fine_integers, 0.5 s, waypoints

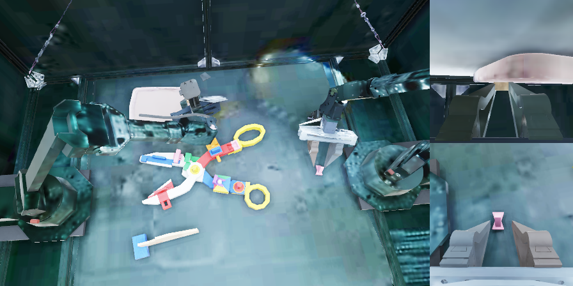R 51 -294 28, -62 13 -77, 19 98 1, 31. L 298 75 23, 84 24 -48, -29 96 -2, 17. Camera -168 27 795, 37 -3 -93, -9 -100 -1
5064,-29359,2835,-2335,-24425,-971,3141,29758,7500,2297,-3091,20490,1622,1720

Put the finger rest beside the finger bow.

4575,-29660,2683,-2264,-24328,-844,3050,29694,7501,2322,-3068,20478,1626,456
